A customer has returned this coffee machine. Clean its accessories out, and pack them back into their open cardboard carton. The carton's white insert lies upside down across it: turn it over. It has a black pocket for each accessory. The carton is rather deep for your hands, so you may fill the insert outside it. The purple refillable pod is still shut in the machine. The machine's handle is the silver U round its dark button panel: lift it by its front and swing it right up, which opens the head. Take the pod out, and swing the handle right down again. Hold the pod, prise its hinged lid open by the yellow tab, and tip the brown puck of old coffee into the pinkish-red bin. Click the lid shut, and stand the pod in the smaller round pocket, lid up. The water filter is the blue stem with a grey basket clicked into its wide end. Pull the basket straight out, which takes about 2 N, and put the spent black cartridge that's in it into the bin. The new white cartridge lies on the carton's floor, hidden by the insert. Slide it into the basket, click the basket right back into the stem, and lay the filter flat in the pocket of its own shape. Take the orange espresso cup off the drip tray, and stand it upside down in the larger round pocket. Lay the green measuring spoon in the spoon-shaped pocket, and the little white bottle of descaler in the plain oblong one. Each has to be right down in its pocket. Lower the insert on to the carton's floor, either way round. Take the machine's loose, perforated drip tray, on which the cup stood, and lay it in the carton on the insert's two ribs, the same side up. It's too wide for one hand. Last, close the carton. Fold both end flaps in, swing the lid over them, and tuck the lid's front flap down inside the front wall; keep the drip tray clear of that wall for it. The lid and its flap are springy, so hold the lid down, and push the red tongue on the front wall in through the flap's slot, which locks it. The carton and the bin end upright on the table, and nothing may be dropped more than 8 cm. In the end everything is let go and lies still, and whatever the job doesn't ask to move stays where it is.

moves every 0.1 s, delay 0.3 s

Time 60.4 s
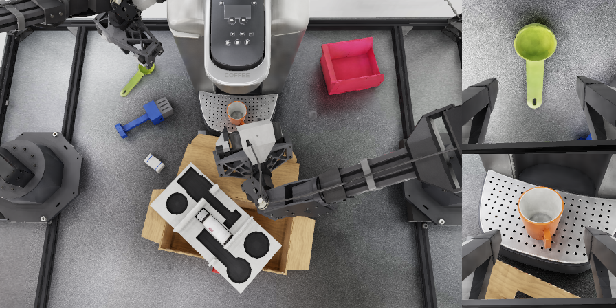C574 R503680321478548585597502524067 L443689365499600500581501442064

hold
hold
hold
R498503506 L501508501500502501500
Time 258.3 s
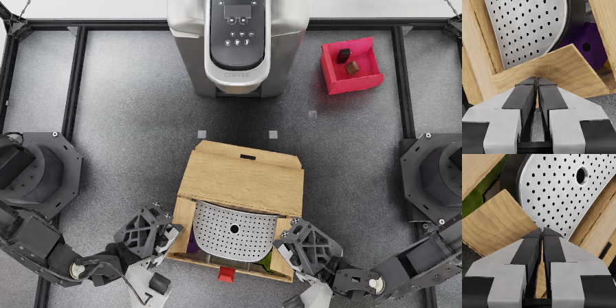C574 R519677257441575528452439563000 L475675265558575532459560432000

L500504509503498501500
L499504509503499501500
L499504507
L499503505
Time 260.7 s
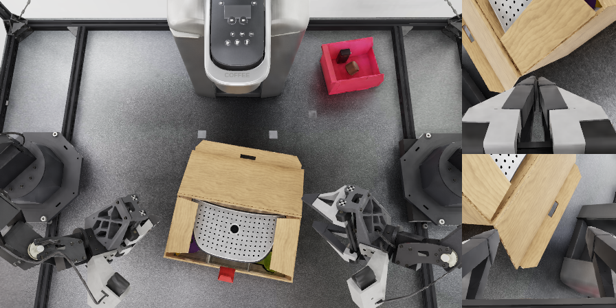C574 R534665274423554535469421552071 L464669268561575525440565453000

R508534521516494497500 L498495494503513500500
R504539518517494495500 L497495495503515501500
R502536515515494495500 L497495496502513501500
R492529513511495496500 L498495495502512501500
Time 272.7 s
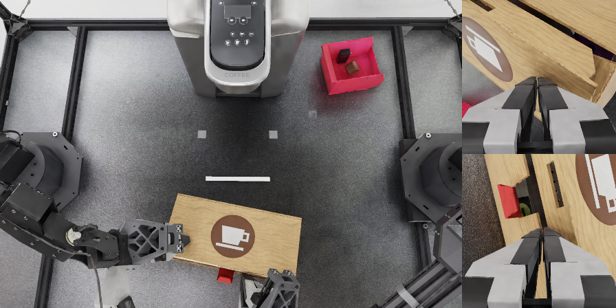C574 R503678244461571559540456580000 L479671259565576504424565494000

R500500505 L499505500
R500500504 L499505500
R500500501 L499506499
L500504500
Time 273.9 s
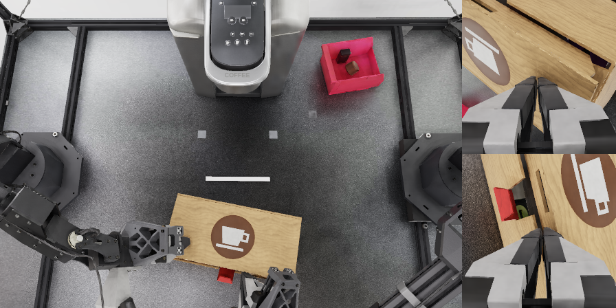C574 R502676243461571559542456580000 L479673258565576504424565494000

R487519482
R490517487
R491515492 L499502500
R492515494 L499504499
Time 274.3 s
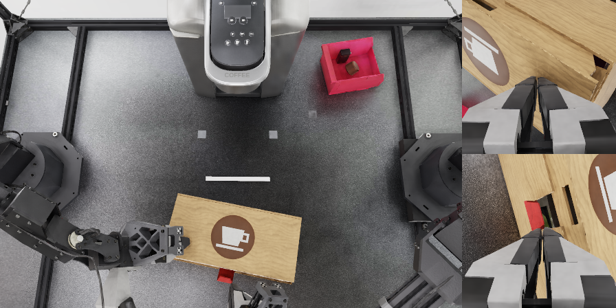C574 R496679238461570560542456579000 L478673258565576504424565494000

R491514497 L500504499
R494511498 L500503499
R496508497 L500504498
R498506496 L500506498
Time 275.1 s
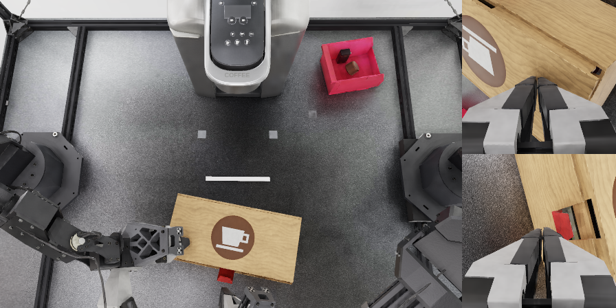C574 R493683237461570560542456579000 L478676258564576504424565493000

R500503497 L500502498
R500502498 L500502498
L500502499
L500502499
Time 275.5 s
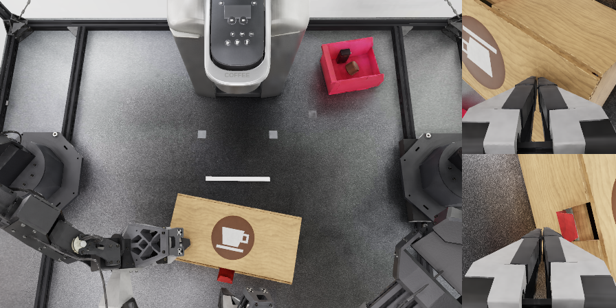C574 R493684236461571559541455580000 L478677258565576505424565493000

L500502499
L500502499
L500502498
L500502499
hold
L500501498
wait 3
L500502499
L500502499
hold
R503501505 L500501498
R504501510500499501500
R505500514
R503492514 L500501498
R502489515
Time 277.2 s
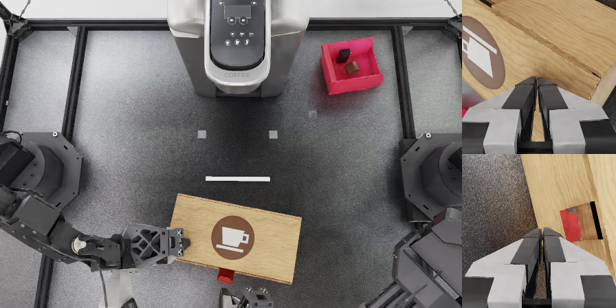C574 R493687237462571559539454580000 L478677258565576505425565493000

R501489516
R500490513
R500491512
R501491513 L500501498
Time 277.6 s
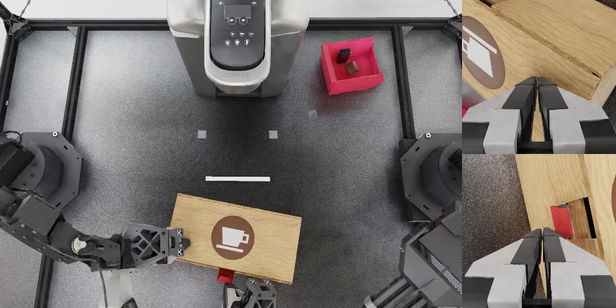C574 R495687240461571559538454580000 L478677258565576505425565493000

R500492512
R500491512
R501492513
R500491511 L500501498
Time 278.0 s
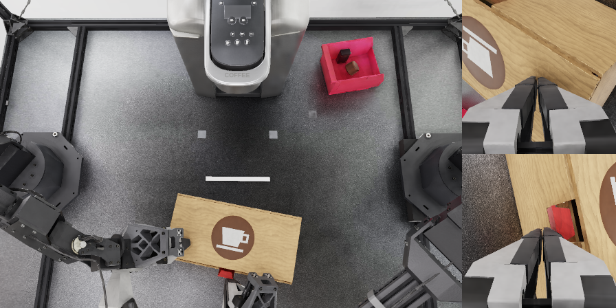C574 R495686242460571559538455581000 L478677258565576505425565493000

R500492508 L500501498
R500492507
R499492507
R499493507
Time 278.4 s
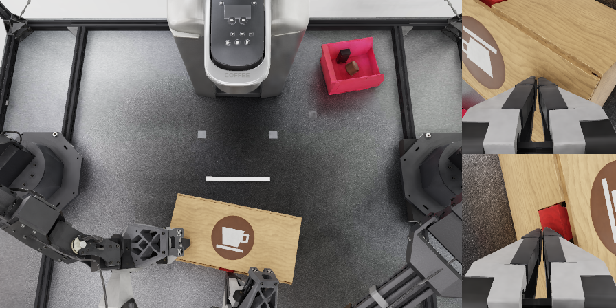C574 R495686244460571558538455581000 L478677258565576505425565493000

R499492506
R499494506
R499496506
R500498505
R499499505
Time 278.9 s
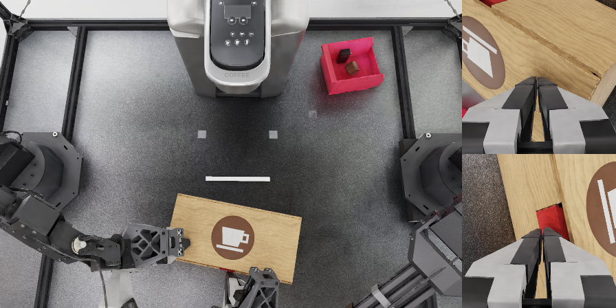C574 R495684244460571558539456581000 L478677258565576505425565493000

R499499505
R499499505
R499500505
R499501503
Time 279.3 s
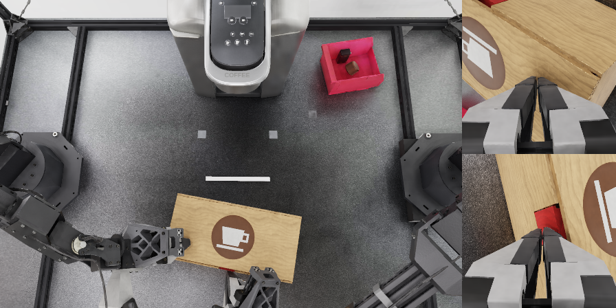C574 R496684244460571558539456581000 L478677258565576505425565494000

R499500503
R499500503
R499500504
R499501502
R499501502
R499500502
R499500502
R499500502
R499501502
hold
hold
L500502499
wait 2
L500502499
R498500495 L500502499
R497500488 L500502499
R499496480 L500502499
R504495471 L500502499
R513488464500497499514 L500502499
R520483456499495499508 L500502499
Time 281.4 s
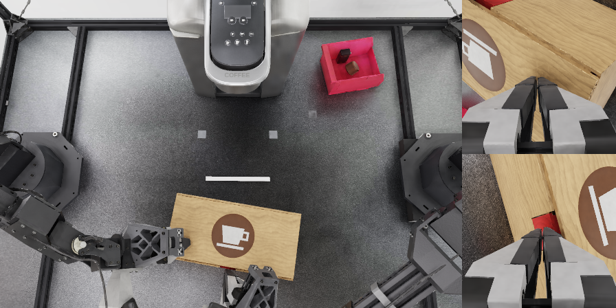C574 R494682245461570560543456579000 L478677258565576505425565494000

R526480453499493498518 L498493498499500500514
R530476451499492499513 L497484499499500500507
R527478456498492500516 L492477500499500500517
R521482462497492501509 L491473500499500499513
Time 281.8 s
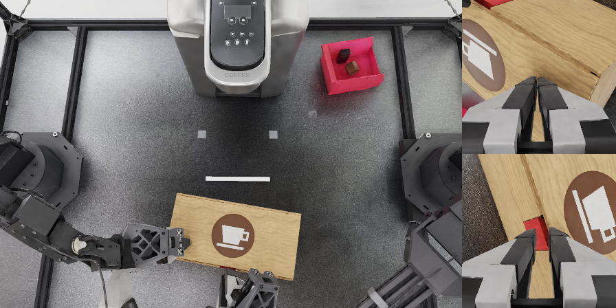C574 R496676243465570563546454576013 L478677258565576505424565493003

R516489467497492500505 L492472500499500498508
R515492469498493500500 L494474500
R514494469498493500500 L497478500
R513495468498492500500 L498480499498500498510
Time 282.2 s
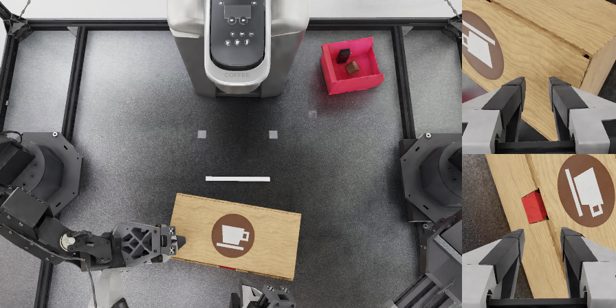C574 R500671239464570562545454577029 L474672259563577506423563494019

R512495468497492500500 L499481498498500497510
R512496468497492500500 L500482498499500497506
R512496469497492501500 L500482498499501497500
R511496470498492501500 L500482498499501497500
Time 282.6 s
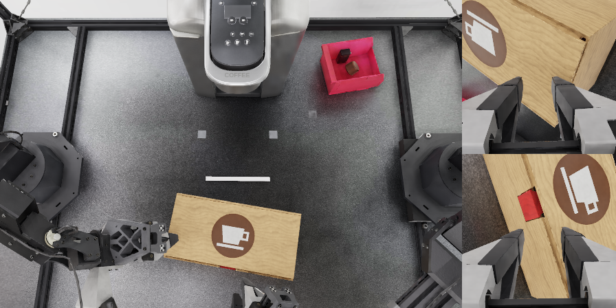C574 R501670239465570563545454576029 L471668259563578506423563493028

R511497470498492501500 L500481498499501497500
R511498474499494500500 L501485498
R506498484499496500500 L503488497
R502500495 L505488497498501497500
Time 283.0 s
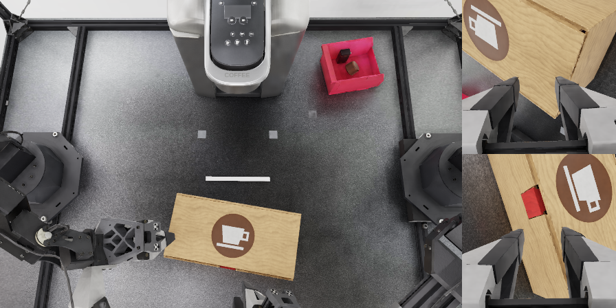C574 R502669235463570561543455578029 L470666260563578506423563493029

L505488497498501497500
L505489497
L505489498
L504492499
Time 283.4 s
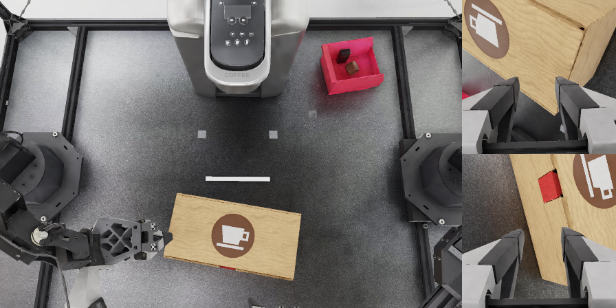C574 R504669231460571559540456580029 L469665260563578506423563493029

L503495500
L502497500
L501498501
hold
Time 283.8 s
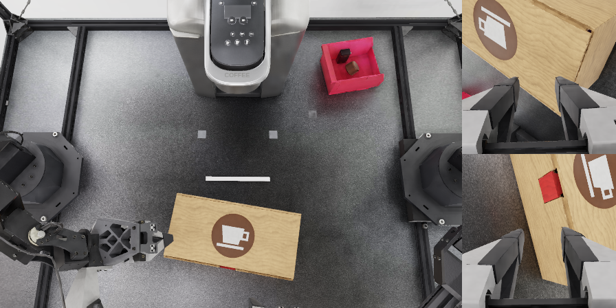C574 R504669231460571559540456580029 L470663259564576505424565493029

hold
hold
hold
hold
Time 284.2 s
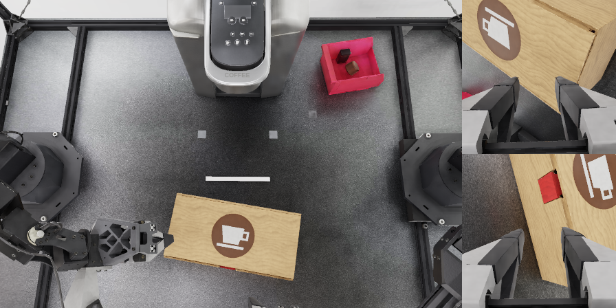C574 R504669231461571559540456580029 L470663259565576504424565493029

hold
hold
hold
hold
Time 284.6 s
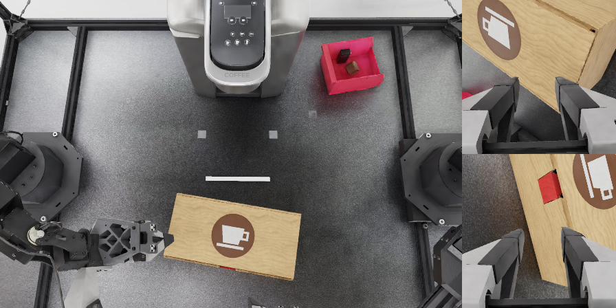C574 R504669231461571559540456580029 L470662259565576504424565493029

hold
hold
hold
hold
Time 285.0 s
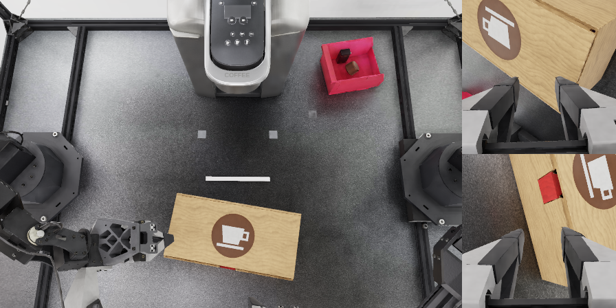C574 R504669231461571559540456580029 L470662259565576504424565493029

hold
hold
hold
hold
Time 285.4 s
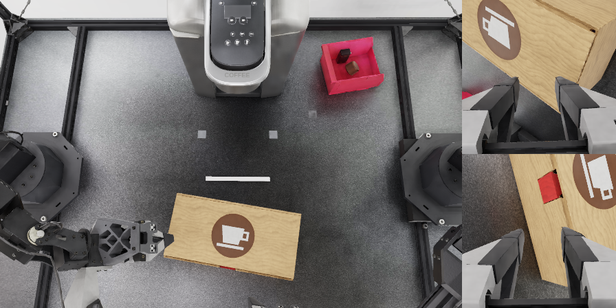C574 R504669231461571559540456580029 L470662259565576504424565493029

done
